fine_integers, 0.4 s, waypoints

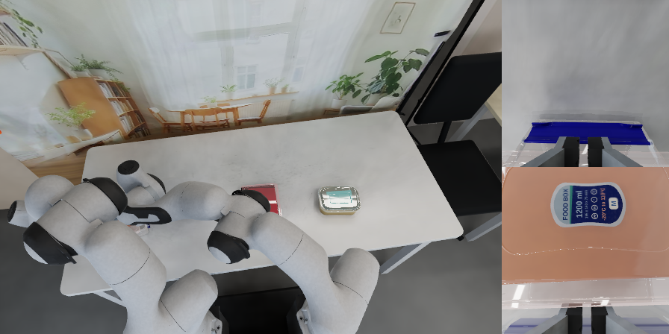R 445 452 77, -6 22 -97, 95 30 1, 6. L 392 611 86, 15 -48 -87, 95 32 -1, 6. Camera -131 20 1182, 55 -4 -83, -10 -99 -2
44546,45249,7659,-17391,-23851,-2176,647,39244,61148,8607,15661,21853,-4275,621

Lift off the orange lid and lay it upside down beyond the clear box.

44402,45490,7916,-17429,-23646,-2174,762,39493,61956,7612,15793,21392,-4520,727
